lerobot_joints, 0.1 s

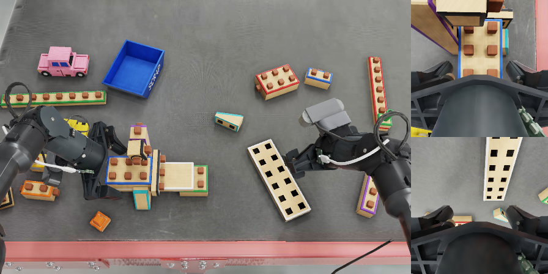R joints -4 76 -55 17 45 -33, 329 -256 132, 46 18 -87, -37 93 0, 83. L joints -4 101 -70 -31 65 -82, 322 147 62, -2 -47 -88, -100 2 1, 84. Camera -6 -4 840, 46 -5 -88, -4 -100 3
{"right_j1.pos": -4.0, "right_j2.pos": 76.4, "right_j3.pos": -54.9, "right_j4.pos": 16.7, "right_j5.pos": 44.7, "right_j6.pos": -32.8, "right_grip.pos": 97, "left_j1.pos": -3.7, "left_j2.pos": 101.2, "left_j3.pos": -70.1, "left_j4.pos": -30.9, "left_j5.pos": 64.7, "left_j6.pos": -82.0, "left_grip.pos": 98}

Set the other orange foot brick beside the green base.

{"right_j1.pos": -4.0, "right_j2.pos": 76.4, "right_j3.pos": -54.9, "right_j4.pos": 16.7, "right_j5.pos": 44.7, "right_j6.pos": -32.8, "right_grip.pos": 99, "left_j1.pos": 1.0, "left_j2.pos": 99.5, "left_j3.pos": -68.8, "left_j4.pos": -30.8, "left_j5.pos": 65.4, "left_j6.pos": -81.5, "left_grip.pos": 98}
